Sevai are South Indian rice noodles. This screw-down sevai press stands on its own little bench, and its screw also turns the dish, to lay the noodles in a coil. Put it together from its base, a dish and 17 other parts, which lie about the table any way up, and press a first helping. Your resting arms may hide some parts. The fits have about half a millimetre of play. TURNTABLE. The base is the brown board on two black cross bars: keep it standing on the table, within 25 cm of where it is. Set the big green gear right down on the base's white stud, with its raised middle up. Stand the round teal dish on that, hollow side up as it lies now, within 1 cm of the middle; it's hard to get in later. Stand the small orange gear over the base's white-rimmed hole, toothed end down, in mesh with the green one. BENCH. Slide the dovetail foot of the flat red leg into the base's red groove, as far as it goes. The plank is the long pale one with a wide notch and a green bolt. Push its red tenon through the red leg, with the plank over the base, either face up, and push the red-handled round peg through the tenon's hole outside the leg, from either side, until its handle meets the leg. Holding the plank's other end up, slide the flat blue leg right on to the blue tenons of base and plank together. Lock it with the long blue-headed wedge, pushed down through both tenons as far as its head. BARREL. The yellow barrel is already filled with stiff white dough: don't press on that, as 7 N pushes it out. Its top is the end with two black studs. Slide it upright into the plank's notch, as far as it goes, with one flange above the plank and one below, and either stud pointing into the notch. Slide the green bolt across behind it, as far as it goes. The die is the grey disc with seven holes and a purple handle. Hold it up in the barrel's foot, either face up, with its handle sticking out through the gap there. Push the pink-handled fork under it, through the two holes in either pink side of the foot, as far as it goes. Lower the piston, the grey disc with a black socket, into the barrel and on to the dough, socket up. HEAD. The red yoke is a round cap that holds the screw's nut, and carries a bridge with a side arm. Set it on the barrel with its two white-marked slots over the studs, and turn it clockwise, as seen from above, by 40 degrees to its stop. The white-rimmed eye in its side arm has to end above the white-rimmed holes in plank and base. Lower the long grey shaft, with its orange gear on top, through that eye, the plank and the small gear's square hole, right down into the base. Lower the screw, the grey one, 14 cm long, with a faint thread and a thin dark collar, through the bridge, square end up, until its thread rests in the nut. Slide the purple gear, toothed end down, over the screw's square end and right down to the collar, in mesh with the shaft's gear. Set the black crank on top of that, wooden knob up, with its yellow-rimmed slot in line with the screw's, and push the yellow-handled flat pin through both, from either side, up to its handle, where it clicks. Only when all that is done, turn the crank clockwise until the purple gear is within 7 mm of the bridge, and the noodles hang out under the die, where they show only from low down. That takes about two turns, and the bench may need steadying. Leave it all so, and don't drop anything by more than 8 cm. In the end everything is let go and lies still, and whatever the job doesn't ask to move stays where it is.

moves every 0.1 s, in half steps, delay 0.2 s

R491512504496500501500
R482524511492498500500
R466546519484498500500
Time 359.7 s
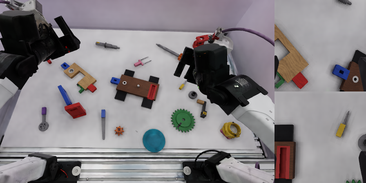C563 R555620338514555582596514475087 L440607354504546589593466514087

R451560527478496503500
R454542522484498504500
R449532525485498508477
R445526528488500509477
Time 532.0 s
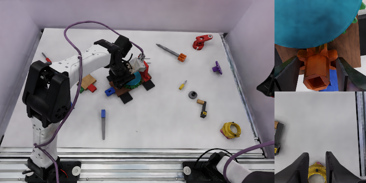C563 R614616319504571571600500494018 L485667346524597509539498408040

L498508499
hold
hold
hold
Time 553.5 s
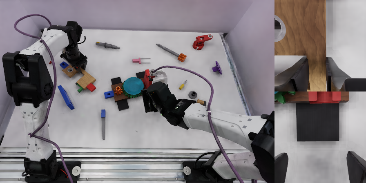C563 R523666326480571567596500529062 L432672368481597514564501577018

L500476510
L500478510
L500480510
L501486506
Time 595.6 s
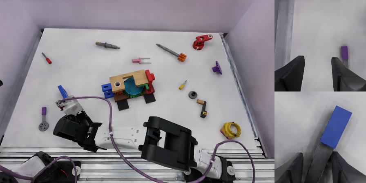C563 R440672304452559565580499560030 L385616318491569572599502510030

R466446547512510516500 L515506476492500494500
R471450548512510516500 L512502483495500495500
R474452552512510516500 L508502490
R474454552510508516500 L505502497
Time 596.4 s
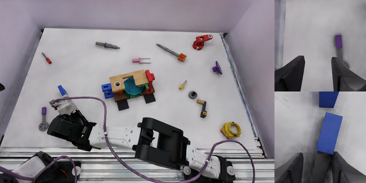C563 R435672306451557566580498561030 L387617315494572569600499510030

R486458543508508515500
R486458543508508515500
R486458543508508515500
R485458539507508513500
R485458531507506513500
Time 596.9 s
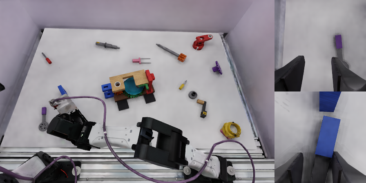C563 R434672307451556567580498560030 L388617315494572569600499509030

R485460516507504511500
R484462502505502511500
R487468499504502509500
R489472497504502507500
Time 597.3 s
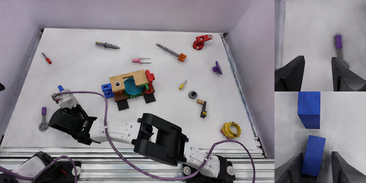C563 R434671313452554569582498558030 L388617315494572569600499509030

R493478496501500506500
R494482493
R496486493
R497486495
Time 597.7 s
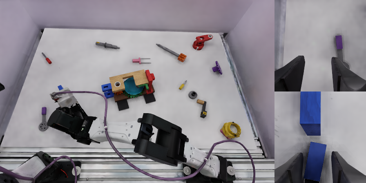C563 R433669313452552571582499557030 L387617315494572569600500509030

R497488497
R500488498
R500488498
R500488498
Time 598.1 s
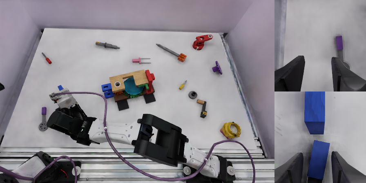C563 R433669313451552570582499557030 L387617315494572569600500509030

R500490500
R500494498
hold
R501508498
R501508498
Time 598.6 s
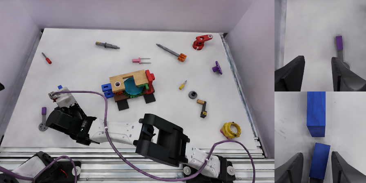C563 R433667313451551571582500557030 L387617315494572569600500509030

R501508498
R501508498
R501508498
R501508498
R502508500
R502508500
R496514507
R489518515
R483522525500500500500
R481528531
R485546531
R495558530500502492500
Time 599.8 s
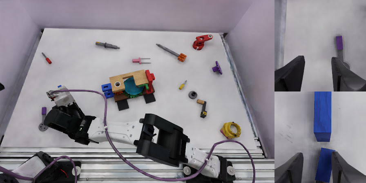C563 R430664313448549570581503558030 L387617315494572569600500509030

R499560529500502490500
R498552527500502490500
R495546528500500492500
R497546528500500492500
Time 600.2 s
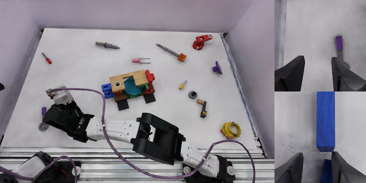C563 R428666315449549570582504557030 L387617315494572569600500509030

R500552527500500490500
R504552524500500490500
R507548519499500488500
R508546517499500488500
